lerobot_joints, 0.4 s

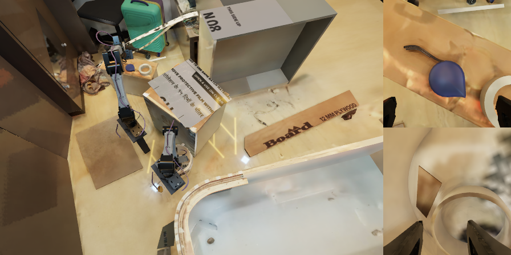R joints 52 203 67 61 5 72, 131 -62 -9, 23 15 -96, -33 -92 -22, 38. L joints 64 143 112 -25 0 0, 269 745 423, 25 49 -83, 89 -45 0, 89. Camera -63 -488 1559, 28 34 -90, 77 -63 0
{"right_j1.pos": 51.9, "right_j2.pos": 202.8, "right_j3.pos": 67.0, "right_j4.pos": 60.8, "right_j5.pos": 5.4, "right_j6.pos": 71.9, "right_grip.pos": 43, "left_j1.pos": 63.7, "left_j2.pos": 142.8, "left_j3.pos": 111.6, "left_j4.pos": -25.4, "left_j5.pos": 0.2, "left_j6.pos": 0.3, "left_grip.pos": 99}

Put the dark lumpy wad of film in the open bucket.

{"right_j1.pos": 56.4, "right_j2.pos": 190.4, "right_j3.pos": 50.4, "right_j4.pos": 65.4, "right_j5.pos": 10.7, "right_j6.pos": 79.4, "right_grip.pos": 43, "left_j1.pos": 63.7, "left_j2.pos": 142.8, "left_j3.pos": 111.6, "left_j4.pos": -25.4, "left_j5.pos": 0.2, "left_j6.pos": 0.3, "left_grip.pos": 100}
